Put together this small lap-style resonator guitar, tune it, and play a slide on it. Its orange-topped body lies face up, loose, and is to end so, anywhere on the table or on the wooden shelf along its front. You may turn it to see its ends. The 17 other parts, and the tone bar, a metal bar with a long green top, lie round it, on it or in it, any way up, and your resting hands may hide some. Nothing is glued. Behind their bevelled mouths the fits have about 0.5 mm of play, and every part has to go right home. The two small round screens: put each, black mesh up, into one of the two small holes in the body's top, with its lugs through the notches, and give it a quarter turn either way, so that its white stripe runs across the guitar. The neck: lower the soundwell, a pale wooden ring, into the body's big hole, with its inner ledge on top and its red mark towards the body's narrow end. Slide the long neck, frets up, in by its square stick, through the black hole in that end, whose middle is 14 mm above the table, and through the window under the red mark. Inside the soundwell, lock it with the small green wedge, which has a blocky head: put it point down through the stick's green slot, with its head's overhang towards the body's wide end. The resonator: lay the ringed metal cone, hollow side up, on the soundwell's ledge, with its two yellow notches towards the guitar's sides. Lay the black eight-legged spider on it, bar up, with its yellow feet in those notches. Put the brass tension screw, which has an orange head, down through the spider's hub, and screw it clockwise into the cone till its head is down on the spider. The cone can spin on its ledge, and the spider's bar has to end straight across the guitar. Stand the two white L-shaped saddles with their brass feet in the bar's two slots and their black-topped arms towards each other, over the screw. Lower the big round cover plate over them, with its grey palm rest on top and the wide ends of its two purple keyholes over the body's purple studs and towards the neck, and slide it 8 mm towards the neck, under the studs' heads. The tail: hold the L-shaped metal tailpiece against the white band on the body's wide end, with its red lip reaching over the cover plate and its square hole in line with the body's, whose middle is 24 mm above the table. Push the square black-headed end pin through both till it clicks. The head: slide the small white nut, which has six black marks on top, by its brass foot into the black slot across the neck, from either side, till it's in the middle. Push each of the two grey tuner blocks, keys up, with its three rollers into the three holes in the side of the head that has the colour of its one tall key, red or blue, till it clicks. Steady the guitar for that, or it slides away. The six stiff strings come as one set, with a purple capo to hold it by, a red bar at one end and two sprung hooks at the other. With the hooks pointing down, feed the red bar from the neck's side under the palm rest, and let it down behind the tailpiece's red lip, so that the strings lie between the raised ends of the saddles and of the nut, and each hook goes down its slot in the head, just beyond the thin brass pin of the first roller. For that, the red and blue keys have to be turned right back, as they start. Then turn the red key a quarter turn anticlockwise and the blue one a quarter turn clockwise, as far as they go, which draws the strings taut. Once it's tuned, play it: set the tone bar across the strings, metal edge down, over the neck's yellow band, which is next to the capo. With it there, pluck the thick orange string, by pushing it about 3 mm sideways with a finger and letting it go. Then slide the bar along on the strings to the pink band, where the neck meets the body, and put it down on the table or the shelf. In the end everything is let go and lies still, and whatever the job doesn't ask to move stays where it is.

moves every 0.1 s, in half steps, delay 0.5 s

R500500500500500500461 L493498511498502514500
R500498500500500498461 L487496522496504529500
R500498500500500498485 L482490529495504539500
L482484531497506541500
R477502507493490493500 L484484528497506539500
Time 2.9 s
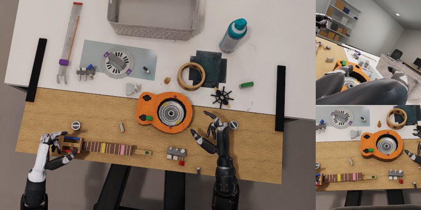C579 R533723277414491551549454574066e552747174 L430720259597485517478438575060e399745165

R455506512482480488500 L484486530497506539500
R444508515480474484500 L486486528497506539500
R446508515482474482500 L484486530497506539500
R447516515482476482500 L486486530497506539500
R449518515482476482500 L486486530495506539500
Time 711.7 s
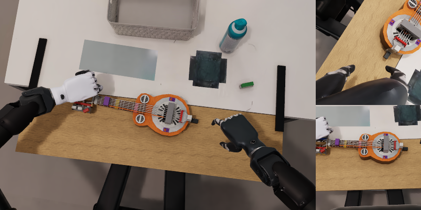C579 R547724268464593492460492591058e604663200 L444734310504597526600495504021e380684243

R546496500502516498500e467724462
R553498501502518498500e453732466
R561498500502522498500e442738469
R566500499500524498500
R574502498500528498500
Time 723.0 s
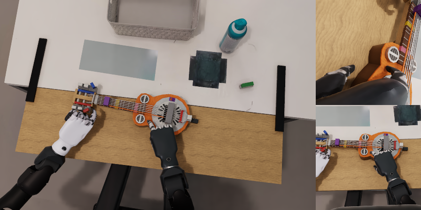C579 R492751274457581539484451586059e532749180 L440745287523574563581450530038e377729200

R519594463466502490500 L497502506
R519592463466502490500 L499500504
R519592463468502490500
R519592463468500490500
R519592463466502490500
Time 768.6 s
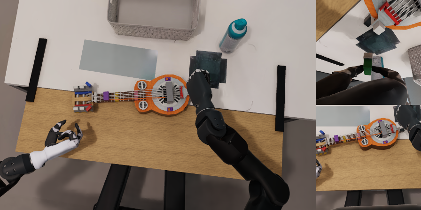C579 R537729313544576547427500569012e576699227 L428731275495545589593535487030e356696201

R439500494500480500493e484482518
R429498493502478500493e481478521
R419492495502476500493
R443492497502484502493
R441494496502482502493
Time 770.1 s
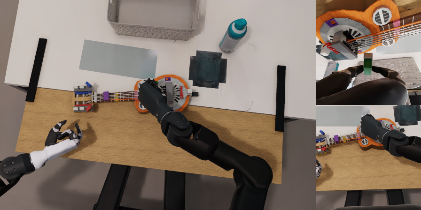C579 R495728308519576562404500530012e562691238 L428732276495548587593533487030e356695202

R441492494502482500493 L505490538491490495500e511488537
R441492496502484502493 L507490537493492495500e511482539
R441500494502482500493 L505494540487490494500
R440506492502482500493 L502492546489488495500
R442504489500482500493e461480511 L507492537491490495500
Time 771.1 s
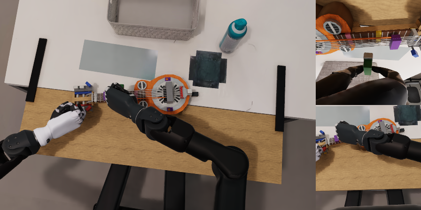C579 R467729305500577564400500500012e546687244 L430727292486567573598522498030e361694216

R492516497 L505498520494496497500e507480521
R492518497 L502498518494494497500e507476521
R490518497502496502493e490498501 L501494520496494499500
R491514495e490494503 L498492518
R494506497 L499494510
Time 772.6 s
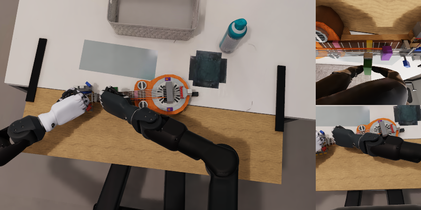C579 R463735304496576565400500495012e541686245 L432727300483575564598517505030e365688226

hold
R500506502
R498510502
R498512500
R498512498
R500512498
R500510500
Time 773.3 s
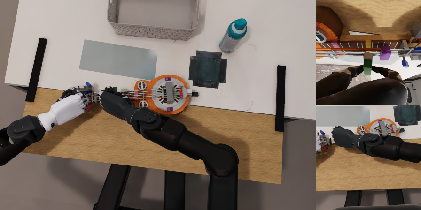C579 R462735304496576565400500494012e541686245 L432727300484575564598517505030e365687226

R500508500
R500506500
R500504498
hold
hold
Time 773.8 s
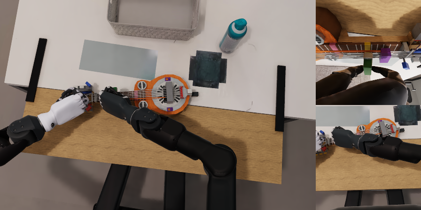C579 R462737305496576565400499494012e540687245 L432727300483575564598517505030e365687226

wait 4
R500502500
R500504500
R500504500
R500504500
hold
hold
hold
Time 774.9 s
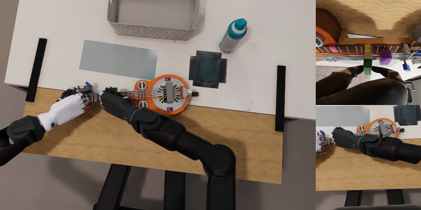C579 R462738305496576565400500494012e540688245 L432727300483575564598517505030e365687226

hold
hold
hold
R500502500
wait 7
R500502500498500498520
R500500500498500498520
R500490498500500498515
R499480496
R501464494
R503450494
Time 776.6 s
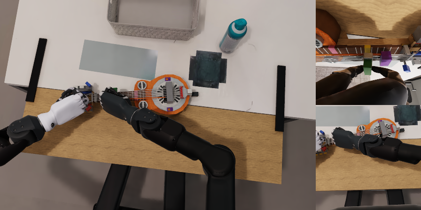C579 R462738305496576565400499494012e540688245 L432727300484575564598517505030e365687226

R504460499
R503476504
R504492503
R504496501
R502498502
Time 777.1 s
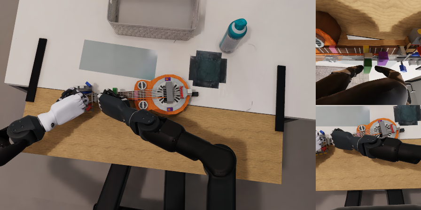C579 R461736302496576564400501493022e540686245 L432727300484575564598517505030e365687226

R504498501
R502498502
hold
hold
hold
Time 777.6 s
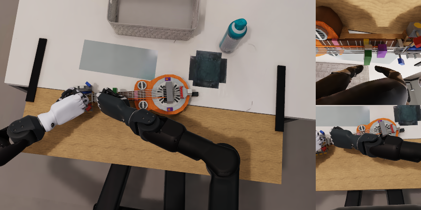C579 R461732302496576565400500493022e541684246 L432727300484575564598517505030e365687226

R510490497497506508536
R519482491494512513536
R529490490491520521519
R535504489489526524500
R537518487487528526500 Le501482506
R534520483485526526500 Le501480508
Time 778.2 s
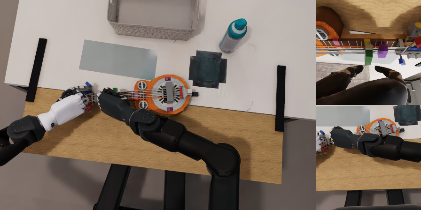C579 R462732302496576565400500494030e542684246 L432727300484575564598517505030e365687226

R534522483485526526500
R534520483485526526500 L500496502
R532522484485526526500e528574464
R532522484487526526500e523582459
R532526482486528528500
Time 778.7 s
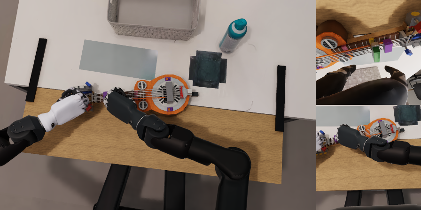C579 R468730300494580559403482514055e549690243 L432727300483575564598517506030e365686226

R532528480483528526500
R530522484485526526500 L530504498e513498519
R528518486487524524500e503574449 L560508494e526510533
R521518489490516517500e496570452 L563506492
R516522486490516517500 L571504491
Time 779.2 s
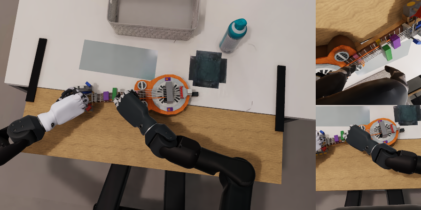C579 R475733297488584552414465537055e556703236 L432727300483575564598517505030e365685227

R512522482490516517500 L574508494
R516514486490518517500 L582508491
R517514488490516517500e482556456 L583508489
R513512490492514515500e476560453 L570506493
R506518487492512515500 L558504494
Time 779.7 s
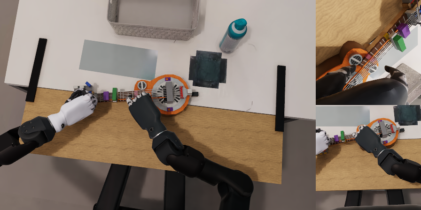C579 R483736296483586547430455556055e557716227 L439728300482575563598518507030e369687231

R504518487493510511500 L548504494
R505510493495508509500 L540504495
R504504497497506506500e474532471 L526502497
R502508498499506506500e467538466 L518504500
R497516492497504508500 L515506504
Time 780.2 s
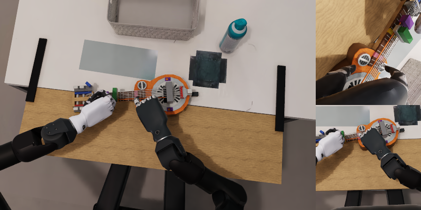C579 R487738294478587544444451567055e555726219 L454730299482576563598517507030e377692238

R499520490495504507500 L517508504
R501514496499504504500e474528471 L515510506
R504512497499506506500e468530468 L515510506
R499518492495504509500 L515510506
R497514494497502504500 L512506502
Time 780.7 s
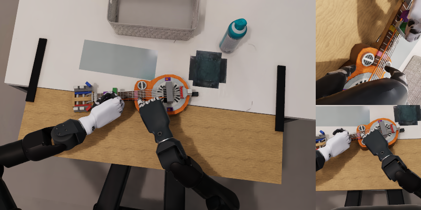C579 R489740293476587543451450572055e551732214 L461731298483576563598517506030e382695241

R498504498e484510488 L506502501
Re485510490
R496502499
hold
hold
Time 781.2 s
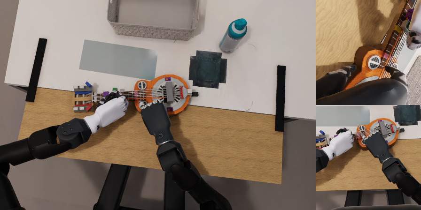C579 R489743292474587542455451575055e547737209 L464733299484576563598517505030e384696243

hold
R498506500 L501510504
R498510500 L499516508502502500500
R500514500502502500500 L497520508500504500500
R500510500e484510486 L499518504
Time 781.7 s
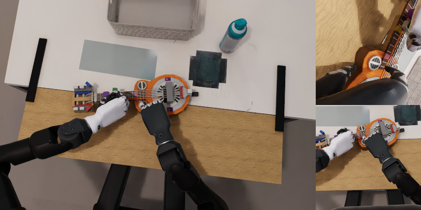C579 R489744292473587542455451575055e545738207 L464733299484576563598517505030e385697243

R498510498e482510488 L497514504
R496510499 L499514506
R498510500 L499514506
R500506502 L499512504
R500504502 L500508502
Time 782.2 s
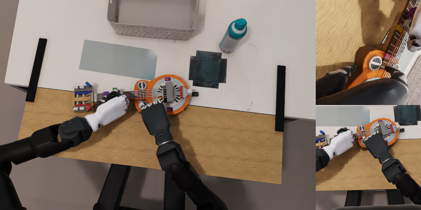C579 R489745292474586543456450574055e545739206 L464735301484575565598517505030e385697243

L500506500
L502504500
hold
hold
hold
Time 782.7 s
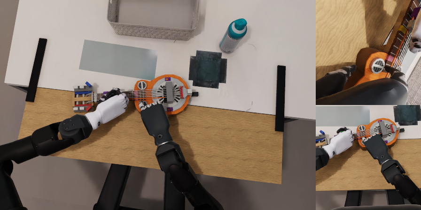C579 R489747292474586543456450574055e543740205 L463738303484575564598517505030e386698243

hold
hold
hold
hold
hold
L500500500500500500472
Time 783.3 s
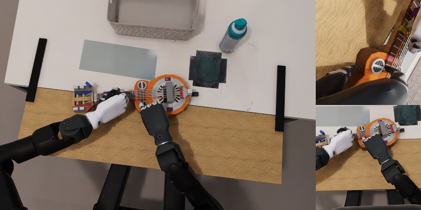C579 R489747292474586543456450574055e543740205 L464738303484575564598517504030e386699243

L500500500500500500472
L500500500500500500491
L500500500500500500491
L498500500500500500491
L500502500
L498504500
L498506500
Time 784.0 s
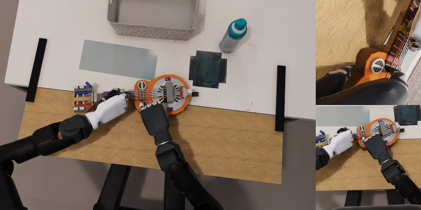C579 R489747292474586543456450574055e543740205 L464738303484575564598517504013e386699243

L498506500
L500506498
L500506498
L500506498
L500506498
L500506498
L500504498
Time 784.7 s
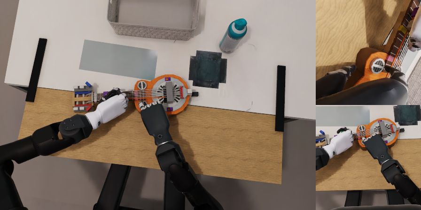C579 R489747292474586543456450574055e543740205 L464738303485575565599517504013e386699243

L500504498
L500504498
L500504498
L500504498
hold
R501500504 L500500498
R501500508 L498498498
R499500508
R497498508
R497496508
R499496508
R499498504
R498498502
R498496502
hold
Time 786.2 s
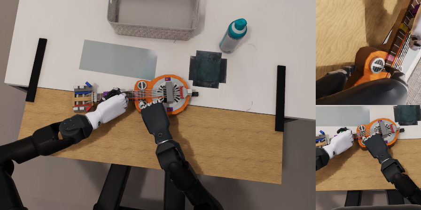C579 R489748293474587543456450575055e542740205 L464738303485575565599516504013e386699243

hold
hold
hold
R498498502
R498500502
R499500504
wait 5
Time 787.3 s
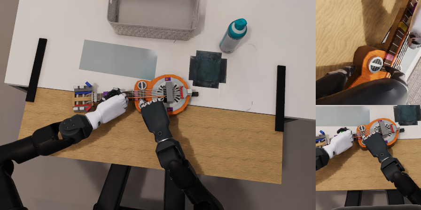C579 R489748294475587543456450575055e542739206 L464738303485575565599517504013e386699243

hold
hold
R500498502
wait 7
R502500500
R504500499
R504500499
hold
hold
hold
hold
hold
R502486498
R501472496
R517454490
R534450483
R567444471
R588444460
R584462465
R565486473497502494500
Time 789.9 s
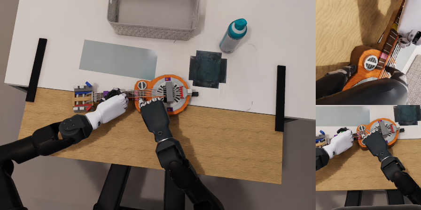C579 R489743294473586544456449574056e543739207 L464738303485575565599517504013e386699243

R546500478495502495500
R528506486
R523508489
R521508489
R523506489
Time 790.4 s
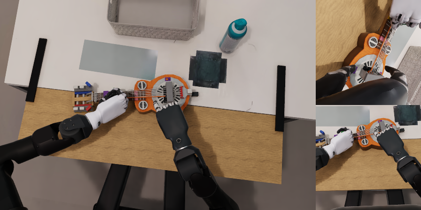C579 R503729288472585545456447573056e554736206 L464738303485575565599517504013e386699243

R521506489
R521508489
R519508489
R519508489
R515510492
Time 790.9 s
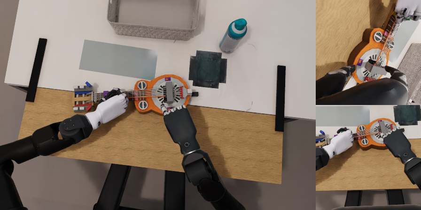C579 R508727285473585545456448573056e559735204 L464738303485575565599517504013e386699243

R509512495
R508514497
R506512497
R504512497
R504512497
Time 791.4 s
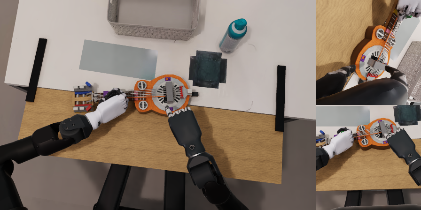C579 R511725283473585545456448573056e562735203 L464738303485575565599517504013e386699243

R504512497
R504510497
R502506498
R500504498
hold
hold
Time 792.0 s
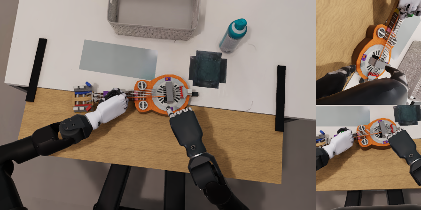C579 R512726283474586544456448573056e563735202 L464738303485575565599517504013e386699243

hold
hold
L500498500
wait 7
L500496500
hold
hold
hold
hold
hold
hold
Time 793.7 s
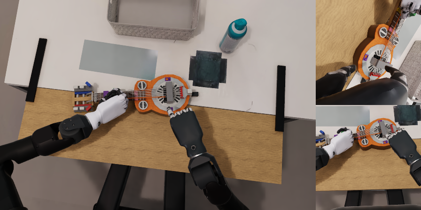C579 R512727282474586543456450574056e563735202 L464738303485575564599517504013e386699243

L500500500
L500504500
L500502502
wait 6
R477516511 L498500500500500500514
R453530522 L500500500500500500509
R452526516 L500500500500500500505
R448522517
R443524524
R437530524
R438530520
R448526519
R458522516
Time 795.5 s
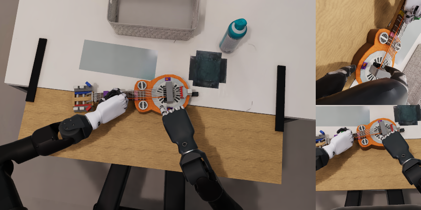C579 R506732285475587542456451575056e557737203 L464738303484575564598517504015e386699243

R466516515
R475510511
R483510508
R489512506
R491512505
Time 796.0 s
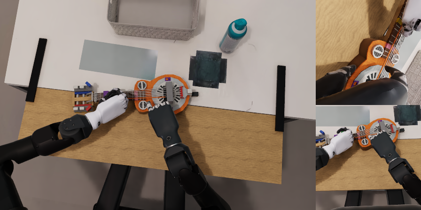C579 R495740290475587542456451575056e548739205 L464738303484575564598517504015e386699243

R492512503
R492512503
R494514503
R494512503
R496506501
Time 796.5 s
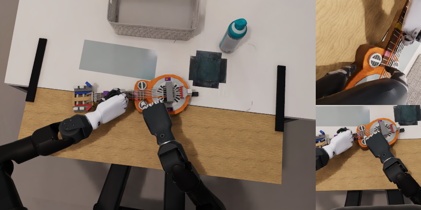C579 R491744292475587542456451575056e544739206 L464738303484575564598517504015e386699243

hold
R498496502
R498496502
R498496502
hold
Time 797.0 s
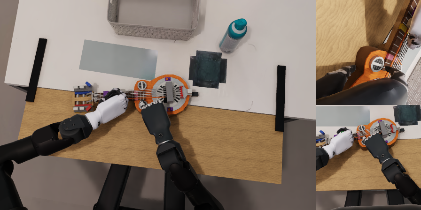C579 R489747292475587542456451575056e543740205 L464738303484575564598517504015e386699243

hold
hold
R499500504
R499504506
R499504508
R499500508
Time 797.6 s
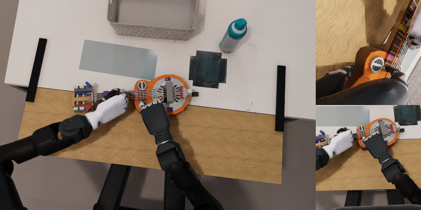C579 R489747292474587543456450575056e543740205 L464738303484575564598517504015e386699243

R499498508
R499498508
R499498506
hold
hold
hold
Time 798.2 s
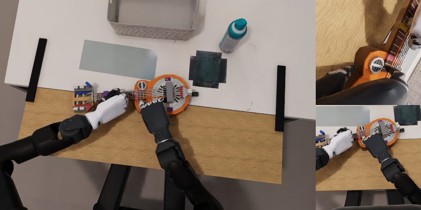C579 R489748294475587543456450575056e542740206 L464738303484575564598517504015e386699243

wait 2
R500484500
R502470500
R515448492
R530434484
R565434469
R590436460
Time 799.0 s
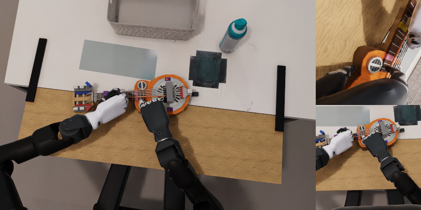C579 R489748295475587543456451575056e542739207 L464738303484575564598517504015e386699243

R590454464
R579474470
R567486473
R565486473
R571486473
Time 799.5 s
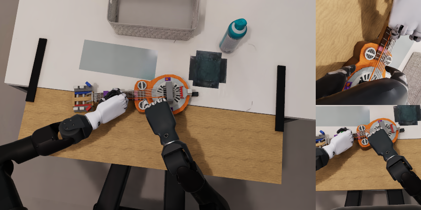C579 R495734290472586542456449574056e548737208 L464738303484575564598517504015e386699243

R577488470
R581490469
R564496478
R564498480
R567498475
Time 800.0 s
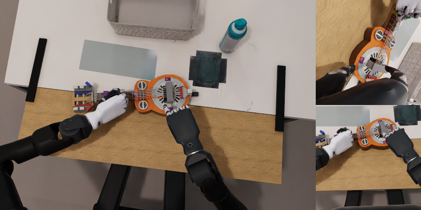C579 R511726284472586543456448574056e562735203 L464738303484575564598517504015e386699243

R573498474
R560502480
R548504484
R540504485
R539504487
